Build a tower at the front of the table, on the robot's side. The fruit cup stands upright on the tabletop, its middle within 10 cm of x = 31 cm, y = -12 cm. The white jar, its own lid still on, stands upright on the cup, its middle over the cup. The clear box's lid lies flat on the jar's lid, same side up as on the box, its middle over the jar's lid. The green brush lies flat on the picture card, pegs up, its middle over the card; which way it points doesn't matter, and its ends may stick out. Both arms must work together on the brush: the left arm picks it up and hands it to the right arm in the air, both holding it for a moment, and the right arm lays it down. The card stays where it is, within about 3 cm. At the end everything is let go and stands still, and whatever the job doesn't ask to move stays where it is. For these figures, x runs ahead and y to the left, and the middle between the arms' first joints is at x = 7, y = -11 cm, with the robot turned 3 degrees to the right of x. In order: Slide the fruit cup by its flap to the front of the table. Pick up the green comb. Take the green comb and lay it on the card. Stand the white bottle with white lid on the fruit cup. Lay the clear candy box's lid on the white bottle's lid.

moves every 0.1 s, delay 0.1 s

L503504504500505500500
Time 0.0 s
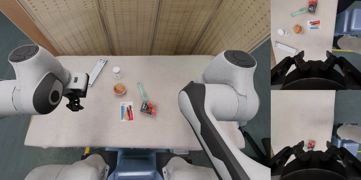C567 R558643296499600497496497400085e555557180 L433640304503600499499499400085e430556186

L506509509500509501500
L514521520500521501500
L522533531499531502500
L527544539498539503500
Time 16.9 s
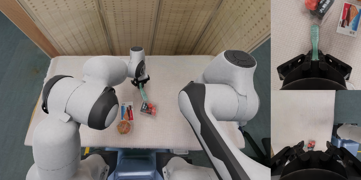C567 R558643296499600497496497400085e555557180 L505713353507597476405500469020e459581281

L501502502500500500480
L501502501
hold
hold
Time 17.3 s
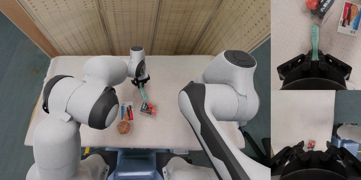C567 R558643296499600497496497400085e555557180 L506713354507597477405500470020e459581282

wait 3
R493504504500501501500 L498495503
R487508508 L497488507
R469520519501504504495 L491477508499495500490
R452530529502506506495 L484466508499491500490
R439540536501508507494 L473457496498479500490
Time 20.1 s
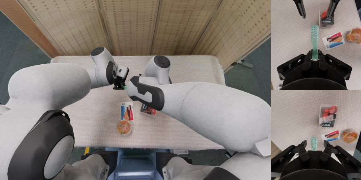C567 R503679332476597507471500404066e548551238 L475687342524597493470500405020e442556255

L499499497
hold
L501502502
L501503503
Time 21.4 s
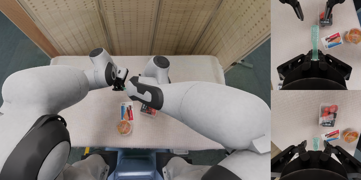C567 R502680332476597507470500405066e548551239 L475687340524597493470500405020e441555253

L500500501
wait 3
R495503502
R488507504
R482512506500499500500
R476518507
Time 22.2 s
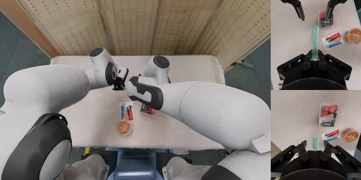C567 R502680332476597507470500405066e548552239 L475687341524597493470500405020e441555253

R477521508
R481523507
R487522507
R491520507
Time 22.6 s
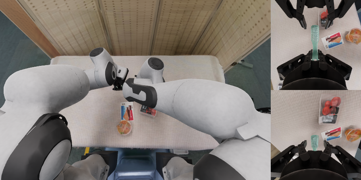C567 R496684333475597507471500404066e546553244 L475687341524597493470500405020e441555253

R493514506
R494509505
R495506504
R495504503
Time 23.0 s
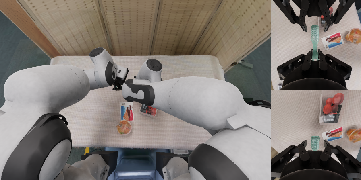C567 R496687334475597507470499404066e545555247 L475687341524597493470500405020e441555253

R496504503501498499460
R496504502500499499460
R498503502500499499460
R499502501500500499460
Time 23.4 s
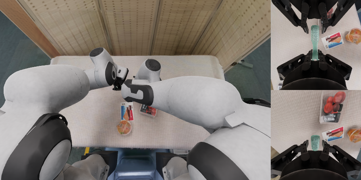C567 R494688334476597507471500404049e545555248 L475687341524597493470500405020e441555253

R500501501500500500460
R501500500500500500465
R501500500500500500467
R501500500500500500467
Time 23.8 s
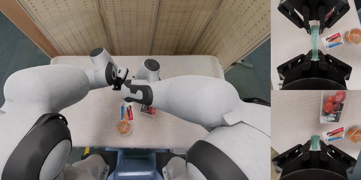C567 R494688335476597507471500404033e545555248 L475687341524597493470500405020e441555253

R501500500500500500467
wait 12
L500499499499500500527
L500499499499500500527
L500499499499500500527
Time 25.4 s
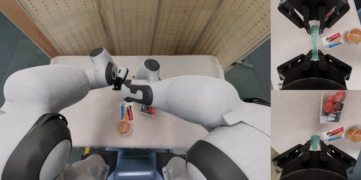C567 R494688335476597507471500404033e545555248 L475687341524597493470500405025e441555253

L500499501500500500518
L500499502501500500509
L500499502
L500500502
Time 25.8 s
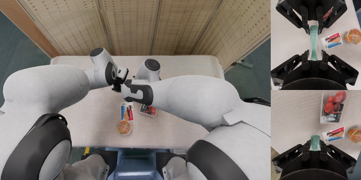C567 R495688335476597507471500404033e545555248 L475687340524597492470500405047e441555253

L500500502
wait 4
L497493502
L495486503
L488474510500499501500
L482465516500498502500
R501490500 L476479535500494508512
R501481500 L473496551500490513512
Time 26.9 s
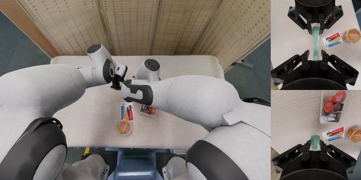C567 R494688335476597507471500404033e545555248 L473681343523597495470502405049e440554252

R497487481500497500490 L474516564500488517518
R494495462500494500490 L477531573499487518510
R491514440499491500490 L479540577499486518518
R491528425499490500490 L480543579499486518509
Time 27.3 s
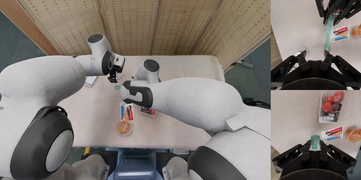C567 R492687331476597506475500403033e544554246 L465680359511599500480502402069e442557258

R492537426500490500490 L483539571499488517514
R495540431501491499490 L485533563499490515505
R499539453501494499490 L489524548499492512506
R501540474501497500490 L491517537499494510500
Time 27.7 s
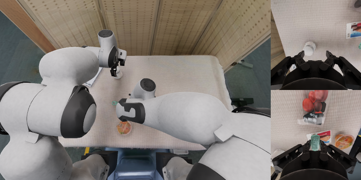C567 R488698310475597503485499401033e542554244 L461689376497600501491501400083e447568273

R501535491 L493510524499496507500
R501531500 L495506516499497505500
R500524503 L495504510499498504500
R498518505 L495503507499498504500
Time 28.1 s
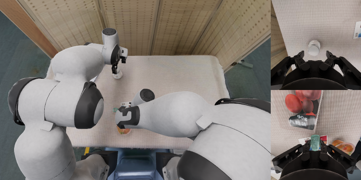C567 R489708304476597503488500401033e539557250 L461692382494600502493501400085e450573278

R496511506 L495503506499498504500
R496506506 L495504505498498504500
R496502506 L497504505499499503500
R497501506 L499504504
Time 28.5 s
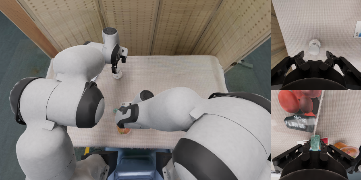C567 R489711304476597503488500401033e538559254 L460692383492600501494500400085e450573278

R497500505 L499503503
R498500505
R498501504
R499501503 L500498499
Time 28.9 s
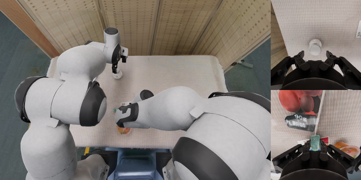C567 R489711305476597503487500401033e538559254 L460693384490599501495500400085e451575279

L500498499
L500498498
L500498498
L500498498
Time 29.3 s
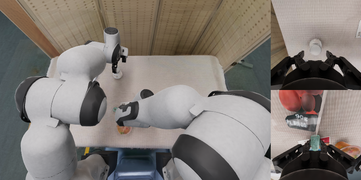C567 R489712306475597503487499401033e539560255 L459693384490599501495500400085e451575279

L500498498
L500498498
L500498498
L500498498
L500498498
L500499498
L500499498
L500500498
L500501498
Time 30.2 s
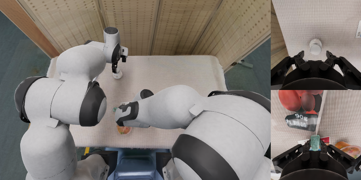C567 R488712306475597503487499401033e539560255 L459693384490599501495500400085e451575279

L500501498
L500501498
hold
hold
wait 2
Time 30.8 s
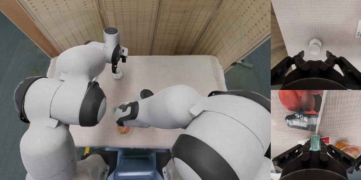C567 R488712306475597503487499401033e539560255 L459693384490599500495500400085e451575279

hold
R500499499500500499525 L501507501
R500499499500500499525 L500515501
R500499499500500499525 L500527502
R500499499500500499517 L499538504
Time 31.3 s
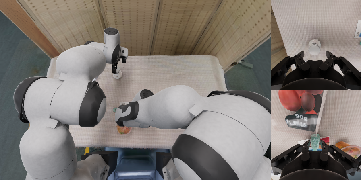C567 R489712306475597503487500401045e538560255 L459694383490599500495499400085e451575279

R500491499500500500508 L499542507
R500482499 L499541509
R501465499 L500535510
R503450497 L501528511
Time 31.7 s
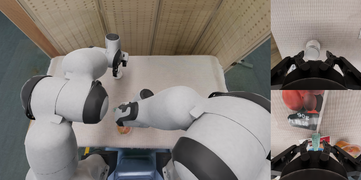C567 R488710307475597504487501401057e539559252 L459703381489599499494498400085e452578282

R516444495499501499500 L501522512
R530443492499502498500 L502519512
R554457490499505496495 L501515512
R573471489498507494495 L502512512
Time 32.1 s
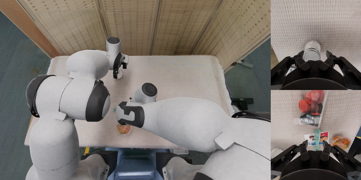C567 R491695308475597504487501401056e543552239 L459707381489599499494498400085e452580283

R586483489497508493493 L502510513
R592490489497508493500 L502509513
R590492490497508494493 L502509513502499499460
R586493490497508495500 L501509513502499499460
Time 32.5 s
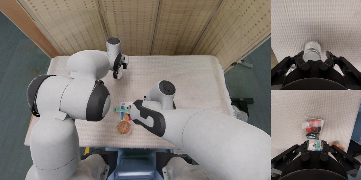C567 R513690307480598505479501402048e549549226 L459708381489599499494498400083e452580284

R572500491498505496500 L501508511502499499460
R559508492498502497500 L502507509501499499464
R541512492 L502496506501499499472
R527514493 L502489503500499499472
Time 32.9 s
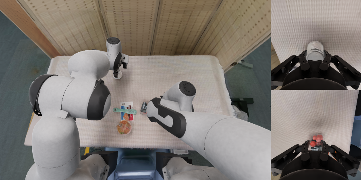C567 R534690305484599506472501404045e553548220 L459708383489599500494500400062e452581284

R516511496 L505480485500499500473
R510509498 L507472468
R507507500 L511469442
R507506501 L513468420
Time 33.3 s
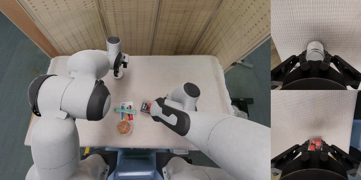C567 R537691304484599504472500404045e553548220 L460707382490600501494500400062e452579283

R507506501 L513469406
R507506501 L511470398
R506506501 L509471395
R505504500 L507472394
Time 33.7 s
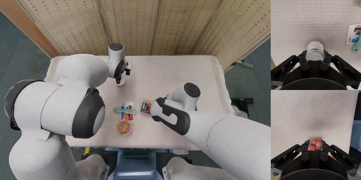C567 R538692304484599504473500404045e553548221 L466701362490600500495499400062e452568271

R502502501 L507473395
L507474396
R498499501 L507475396
R498499501 L507476397
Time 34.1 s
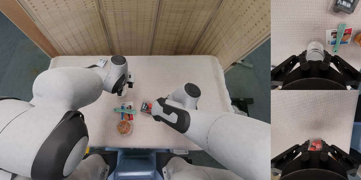C567 R540693303485599504473499404045e553548222 L470696337489599499495499400062e447557255

R498499501 L508477397
R499499501 L509477398
L508479400
L507480402
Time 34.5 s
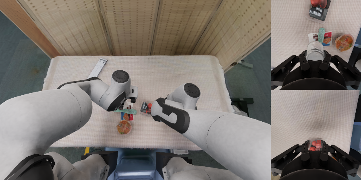C567 R539693304485599504474500404045e553548222 L474691313489599499495499400062e439550238

L503490413
L499500424
L495507443
L493511457
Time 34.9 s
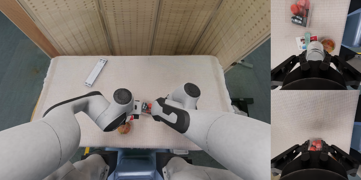C567 R539693304485599504474500404045e553548222 L478689291490599501495500400062e431548223

L493508472
L495506480
L496503485
L496502486
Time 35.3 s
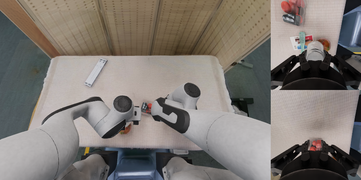C567 R539693304485599504474500404045e553548222 L477690287489599500495500400062e429548221

L496502486
L496502486
L496501487
L497500491
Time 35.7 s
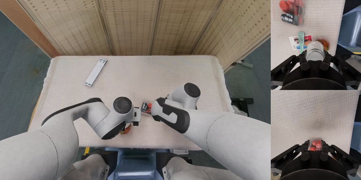C567 R539693304485599504474500404045e553548222 L476691285489599500495499400062e429548220

L498499496
hold
L499499502
L499500502
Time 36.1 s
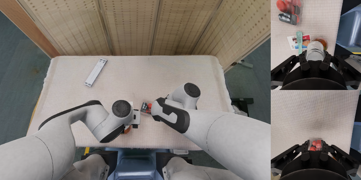C567 R539693304485599504474500404045e553548222 L476691283490599501495500400062e427548218

L499501502
hold
hold
hold
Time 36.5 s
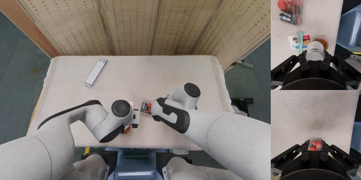C567 R539693304485599504473500404045e553548222 L476691283490599501495500400062e427548218

hold
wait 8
L502500502
L502500501
L501500501
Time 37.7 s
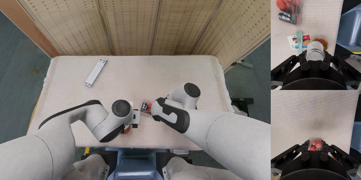C567 R539693304485599504473500404045e553548222 L476691283489599501495500400062e427548219

hold
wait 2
L502501493
L504502485
L505505481
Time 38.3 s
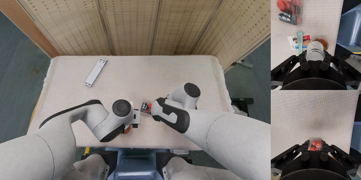C567 R539693304485599504473500404045e553548222 L476691283489599501495500400062e428548219

L504507478
L502510481
L501512485
L499513490
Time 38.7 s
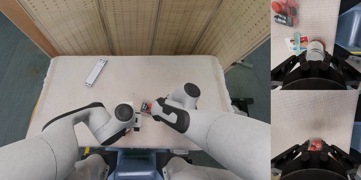C567 R539693304485599504473500404045e553548222 L477693280489599501494500400062e428548219

L499514492
L499511494
L498508495
L498504496
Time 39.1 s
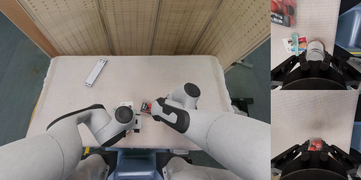C567 R539693304485599504473500404045e553548222 L478696278490599501494500400062e430548221

L498502496
L498501496
L498501496
L498501497
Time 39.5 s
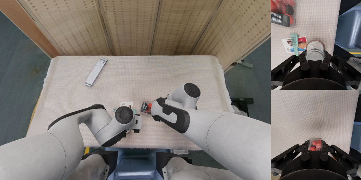C567 R539693304485599504473500404045e553548222 L478696278489599500494500400062e431548222

L498501497
L497501497
L497501497
L497501497
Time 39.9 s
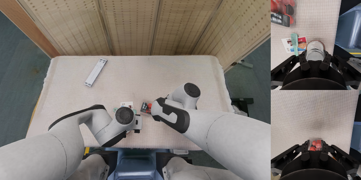C567 R539693304485599504473500404045e553548222 L478696278489599501495500400062e431548222

L497501497500500499523
L497501497500500499523
L497501497499500499523
L498500498499500500515
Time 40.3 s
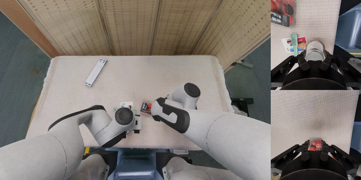C567 R539693304485599504473500404045e553548222 L478697277490599501495500400075e431548221

L500498501500500499506
L501497503
L501497503
L501497502
